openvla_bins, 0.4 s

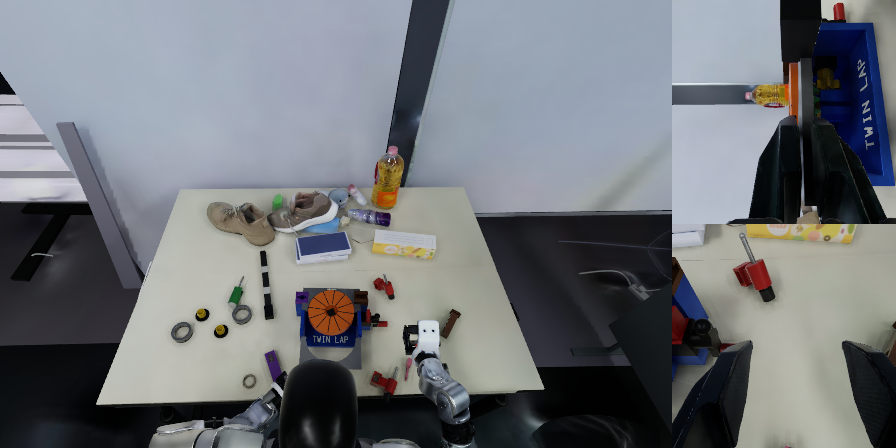R 211 277 907, -4 -38 92, 100 1 4, 50. L -59 359 878, 72 -51 47, -3 66 75, 6. Camera 987, 3 -66 -75

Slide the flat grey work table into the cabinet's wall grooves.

128 128 128 128 128 128 152 128 127 131 127 128 125 0
